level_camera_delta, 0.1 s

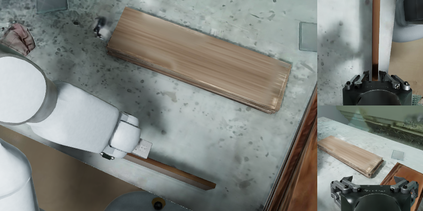R 479 812 89, -20 58 79, 97 1 23, 102. L -143 984 165, -18 98 8, -36 1 -93, 26. Camera 1151, 0 96 29, 100 0 0

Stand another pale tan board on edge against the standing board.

L500497500500500500501
